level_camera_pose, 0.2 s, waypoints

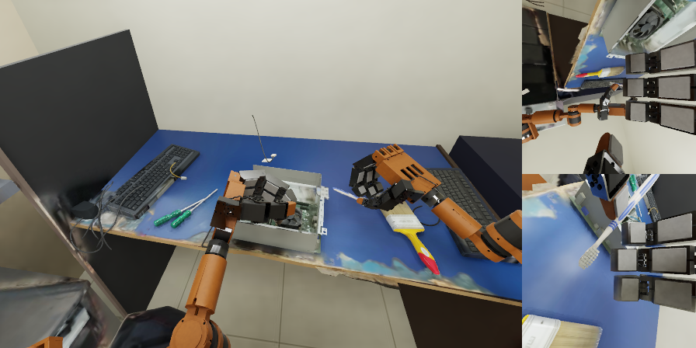R 289 516 537, -37 93 -4, -22 -13 -97, 12, tips -133 -61 123, -122 -83 116, -88 -100 114, -67 -125 102. L 61 400 386, 96 18 -22, 6 64 77, 38, tips -135 62 127, -134 107 127, -108 131 126, -84 155 114. Base. Camera 679, 0 62 78, 100 1 0
R572629384463593496478487403012t500500500i500500500m500500500r500500500 L515600347596518478506564577038t500500500i500500500m500500500r500500500 B500500500

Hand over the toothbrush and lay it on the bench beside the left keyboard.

R566618381447585497472479406012t500500501r501501500 L515600347596517477507565576038
